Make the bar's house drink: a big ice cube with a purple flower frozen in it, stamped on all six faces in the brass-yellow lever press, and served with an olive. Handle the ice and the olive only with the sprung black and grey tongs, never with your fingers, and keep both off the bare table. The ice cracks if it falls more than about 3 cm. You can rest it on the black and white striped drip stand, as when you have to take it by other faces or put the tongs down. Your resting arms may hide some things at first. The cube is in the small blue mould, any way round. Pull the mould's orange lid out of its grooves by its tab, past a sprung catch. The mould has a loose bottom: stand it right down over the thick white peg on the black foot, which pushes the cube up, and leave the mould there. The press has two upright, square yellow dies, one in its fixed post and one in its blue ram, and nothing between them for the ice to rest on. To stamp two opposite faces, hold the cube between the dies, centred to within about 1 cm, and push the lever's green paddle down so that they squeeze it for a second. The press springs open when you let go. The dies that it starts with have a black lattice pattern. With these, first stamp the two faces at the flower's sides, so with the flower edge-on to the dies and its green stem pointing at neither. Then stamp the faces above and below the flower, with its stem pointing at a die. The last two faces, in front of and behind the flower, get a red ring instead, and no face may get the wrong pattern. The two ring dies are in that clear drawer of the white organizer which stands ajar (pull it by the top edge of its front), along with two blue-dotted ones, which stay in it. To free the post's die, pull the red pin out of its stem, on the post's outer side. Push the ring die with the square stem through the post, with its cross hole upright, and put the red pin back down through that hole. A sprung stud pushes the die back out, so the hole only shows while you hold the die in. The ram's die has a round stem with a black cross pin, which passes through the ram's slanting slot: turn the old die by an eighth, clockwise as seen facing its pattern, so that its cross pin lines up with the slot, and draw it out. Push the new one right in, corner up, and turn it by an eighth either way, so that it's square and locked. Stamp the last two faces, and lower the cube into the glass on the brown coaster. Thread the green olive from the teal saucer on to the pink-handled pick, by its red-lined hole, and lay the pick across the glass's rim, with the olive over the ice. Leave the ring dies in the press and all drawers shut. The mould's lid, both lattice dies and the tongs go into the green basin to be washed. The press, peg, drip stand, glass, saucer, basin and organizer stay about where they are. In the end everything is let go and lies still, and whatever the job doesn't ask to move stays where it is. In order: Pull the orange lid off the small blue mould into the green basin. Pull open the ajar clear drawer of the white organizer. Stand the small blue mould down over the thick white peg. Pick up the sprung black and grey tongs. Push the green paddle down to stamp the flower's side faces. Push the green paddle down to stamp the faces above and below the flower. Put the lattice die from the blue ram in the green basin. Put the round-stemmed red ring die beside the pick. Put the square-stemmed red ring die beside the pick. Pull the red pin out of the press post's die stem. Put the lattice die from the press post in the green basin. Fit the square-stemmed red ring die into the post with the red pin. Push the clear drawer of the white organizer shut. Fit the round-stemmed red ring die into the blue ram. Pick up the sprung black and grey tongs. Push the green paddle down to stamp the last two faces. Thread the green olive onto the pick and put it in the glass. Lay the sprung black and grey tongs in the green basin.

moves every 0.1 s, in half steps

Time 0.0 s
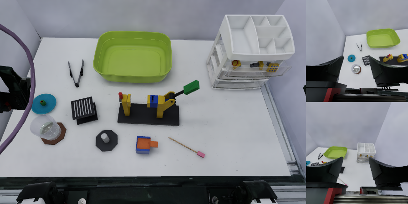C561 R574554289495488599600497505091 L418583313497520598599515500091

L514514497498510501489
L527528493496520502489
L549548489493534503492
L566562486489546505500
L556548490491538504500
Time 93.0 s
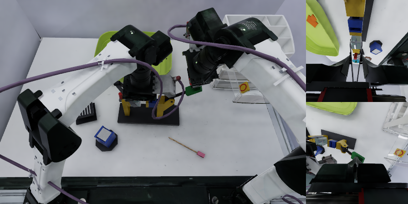C561 R535618334492590542598500519000 L484633332497599512496512401042

R552578490466496490500
R543594485463494489500
R537602479465494488500
R525584477471494492500
R515574479477494496500
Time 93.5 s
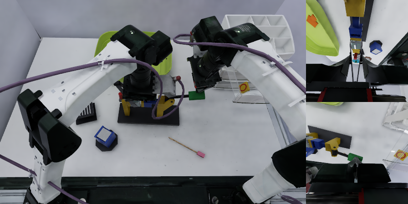C561 R541628335496594533598498518000 L484633332497599512496512401042

R509568479481494497500
R509570479482496499500
R507566480484496498500
R507566480484496498500
R506570478481496497500
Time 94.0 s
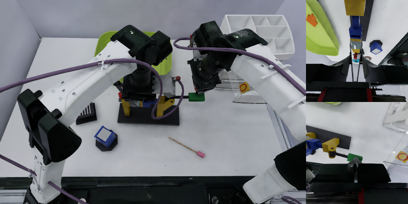C561 R541631335496594534598498519000 L483633332496599512496512401042

R506576478480496497500
R504582479477496496500
R506588478477496496500
R506588478476496495500
R506588478474496495500
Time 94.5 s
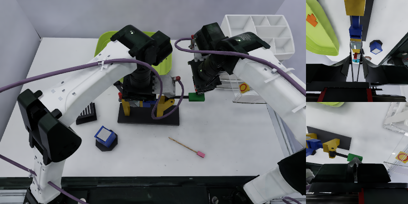C561 R541631335494593537598499519000 L483633332496599512496512401042

R506588478474496493500
R506588478472496494500
R506588478472496494500
R506588478472496494500
R506588478472496494500
R507588480472496494500
R507588480472496494500
R507588480472496494500
R506588478472496494500
R506588478472496494500
R506588478472496494500
R506588478472496494500
R507588480472496494500
R507588480472496494500
R507588480472496494500
R506588478472496494500
R506588478472496494500
R506588478472496494500
R507588480472496494500
R506588478472496494500
R507586480474496493500
R506588478472496494500
R506588478472496494500
R506588478472496494500
R507586480474496493500
R507588480472496494500
R507588480472496494500 L511492495504500500490
R506588478472496494500 L520484490508500499490
R506570478472496494500 L520466479517500500490
R507552480474496493500 L520448468525500498490
R502518478476496495500 L519428456533500497490
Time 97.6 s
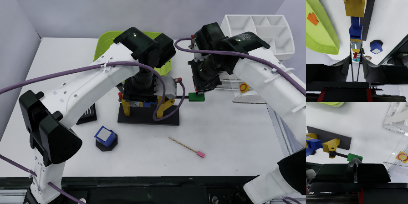C561 R541631335495593536598498519000 L484632331493598517496517401042

R497484477479496496500 L517410446538502493490
R482454477493496499500 L504392447539496484490
R471430477508496503500 L492394460538488476490
R463422474517496504500 L469412489532474472490
R463416474519500503500 L448432510526464472490
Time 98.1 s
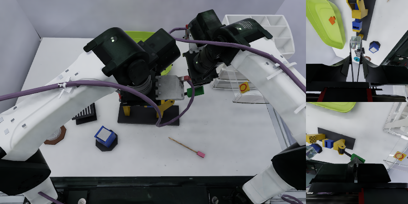C561 R534620336491591540597500523000 L486613321508593536502536407042

R478420477516504502500 L437452519520458475490
R489430479513506499500 L432462523517456474490
R507462480505506496500 L433472521517456472490
R516484481500506496500 L438478518517456467490
R517498482496504495500 L437486519514456466490
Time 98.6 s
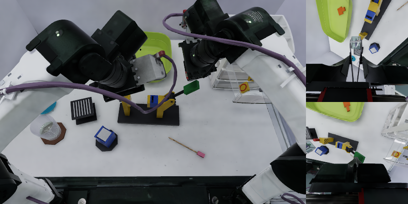C561 R529610335489587549598500522000 L474607323515588546531540414042

R517500484496502495500 L437490521514454466490
R516500485497502497500 L434496524508452471490
R514500486 L435504526501450476490
R512498487 L433514525489450483490
R511498489 L431524521481450490490
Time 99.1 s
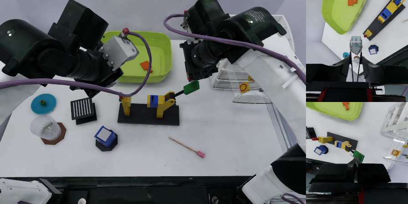C561 R530609334490587548598499521000 L462605326516584551560533427042

R510502492 L431532515472452496490
R505506496 L432540508467454498490
R502510499 L434546507463456500490
R500508500 L432552502460456501490
R501506502 L432554497458456504490
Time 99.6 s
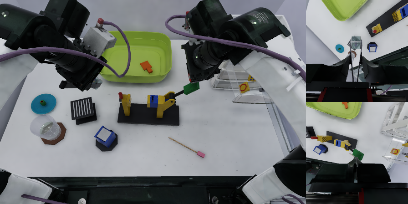C561 R531609333491587548598499521000 L450611329508592539579518442042

R499504503 L434556497458456504490
L434564492456458503490
L435568490456458503490
L437578489454460504490
L443586488454462504490
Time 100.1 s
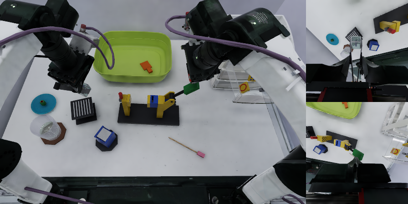C561 R531610332491588548598499521000 L439622331502598519592506460042

L459570484463474504490
L464572480463478504490
L468570474465480503490
L469572476465482503490
L471562477470484506490
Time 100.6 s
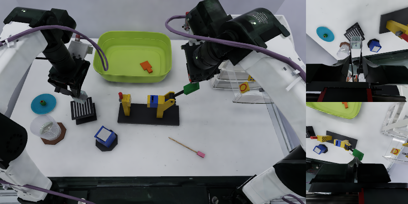C561 R531610332491588548598499521000 L435632331501600505596500472042

L479556480476490505490
L485550480483494505490
L485548480484496504490
L485546480485496506490
L484540483487496505490
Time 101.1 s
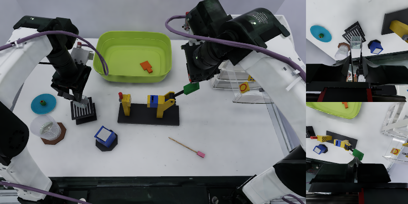C561 R531610332491588548598499521000 L434638331501600501596499473042

L484538483487496505490
L485538480487496505490
L485538480487496505490
L485534478487496505490
L485526478487496505490
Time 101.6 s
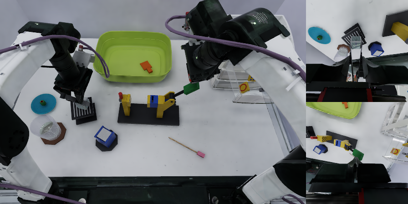C561 R531610333491588548598499521000 L434642331501600501596499474042

L485520478487496505490
L485518478487496505490
L484516476487496505490
L484516476485496506490
L484514476487496505490
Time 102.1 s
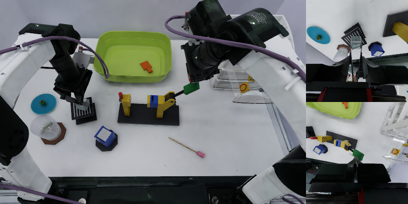C561 R531610333491588548598499521000 L434643331501600501597499475042

L488510481489498505490
L491508484491500504490
L494504490493500505490
L494504490493500505490
L496504491493500503490
L496504491493500503490
L496504491494500502490
L496504491494500502514
L496504491494500502508
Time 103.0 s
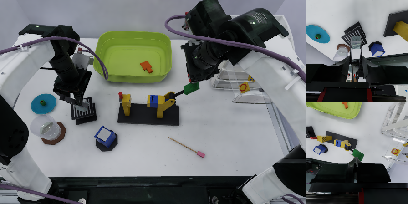C561 R531610333491588548598499521000 L433644330501600498597499475047

L496504491494500502508
hold
L501496508
L502494510508500499500
L502494510508500499500
L502494510506500500500
L501494508506500500500
L502486504
L501480497504500498500
L499470492
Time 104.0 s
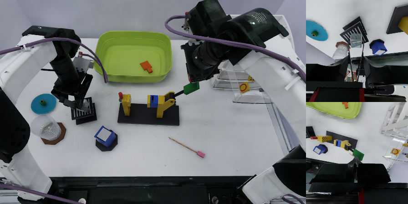C561 R531610333491588548598499521000 L432645328499600493597499476051

L498460486500500500500
L498452484
L498444484
L498438484512500497500
L496434480520500496500
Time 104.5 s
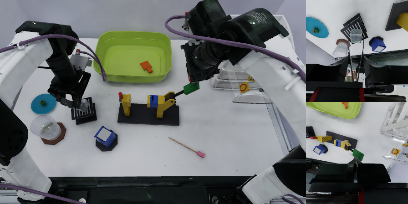C561 R531610333491588548598499521000 L432639326499600495597499476051

L493448473531502492500
L492466464541502490500
L491490463546502486500
L494498481552504485500
L498500496558506483500
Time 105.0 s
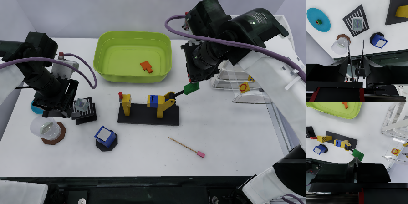C561 R531610333491588548598499521000 L428634314503599516598501478051

L504502505562508482500
L505506507562510482500
L507506508564510483500
L506510510564512483500
L507514512564512483500
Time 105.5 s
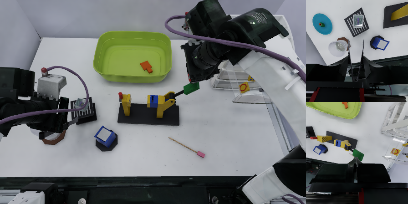C561 R531610333491588548598499521000 L426639306510588546598500479051

L508522520559512485500
L511522528551514488500
L514518535544514491500
L513510538537514491500
L511498539532512494500
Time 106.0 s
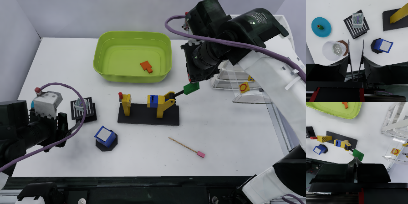C561 R531610333491588548598499521000 L426648304514576563598499479051

L513490542526512496500
L516486545523512497500
L519488546518512497500
L520490544516512498500
L520494544514512497500
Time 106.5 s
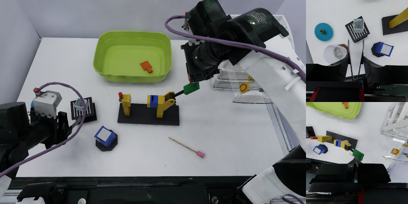C561 R531610333491588548598499521000 L426648307515572568598500478051

L521494541512512497500
L519492536512510497500
L518488529512510497500
L517486526512508497500
L516488524510508498500
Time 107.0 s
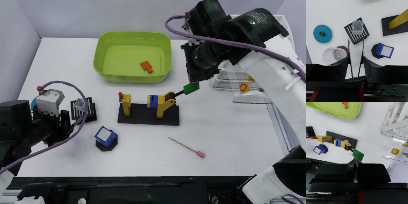C561 R531610333491587548598499521000 L427649309516572568597500476051

L515490522509508496500
L513490521509506496500
L509490516507504497500
L506494509506504498500
L503498503
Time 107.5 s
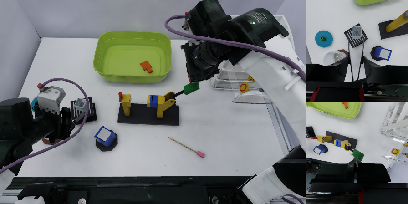C561 R531610333491587548598499521000 L428647312519568571597501474051

hold
hold
hold
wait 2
L500502506503500501500
L501502513510500503500
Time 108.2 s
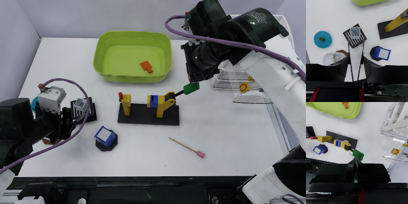C561 R531610333491587548598499521000 L429648312520567571596500473051

L504502520514500503500
L504498526516498502500
L505494533514498503500
L502492536512496504500
L500498537508494503500
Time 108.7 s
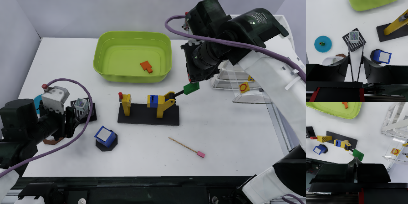C561 R531610333491587548598499521000 L431649316522563575596502470051

L498504533505494502500
L497502525503492501500
L496500521503494501500
L497498520505494502500
L497500520503494503500
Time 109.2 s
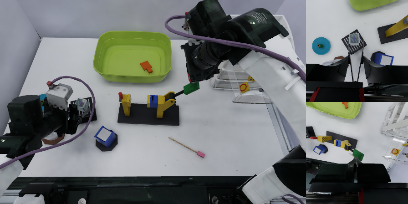C561 R531610333491587548598499521000 L431651319522564573596502470051

L500502522
L499504520501496502500
L499502518
L497498514
L496492512503494501500
